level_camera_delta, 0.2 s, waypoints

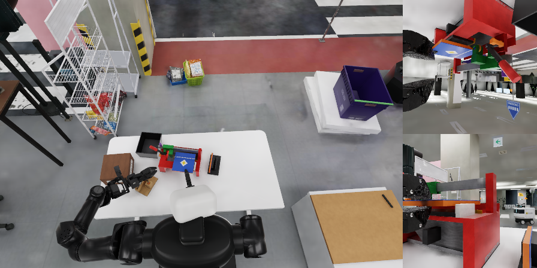R -100 1312 569, -27 0 96, 0 100 0, 10. L -278 1223 538, 82 14 55, 12 -99 8, 31. Camera 1424, 0 84 55, 100 0 0

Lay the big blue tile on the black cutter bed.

R500505502501500499490 L500500500500500500501
